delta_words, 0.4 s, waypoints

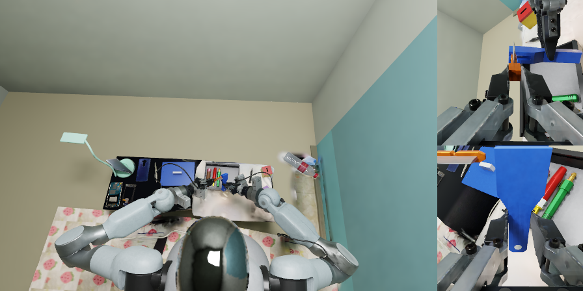R 25 1204 335, -68 61 41, 73 49 47, 20. L -32 1130 334, 75 48 46, -4 72 -69, 11. Camera 1376, -1 90 43, 100 1 0

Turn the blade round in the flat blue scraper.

R right 0 close 20 L left 3 down 2 away 1 tipaway 39 cw 26 tipleft 25 close 11
